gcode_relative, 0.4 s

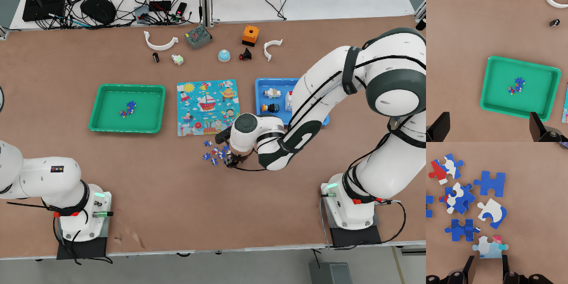R 139 -101 21, 0 0 -100, 53 -85 0, 34. L 530 491 506, 0 4 -100, 10 -99 -4, 90. Camera -233 9 1076, 41 0 -91, -4 -100 -1

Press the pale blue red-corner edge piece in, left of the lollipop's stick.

T1 G91 G1 X0.6 Y-0.4 Z0.2 A0.0 B-0.1 C0.0 S33.8
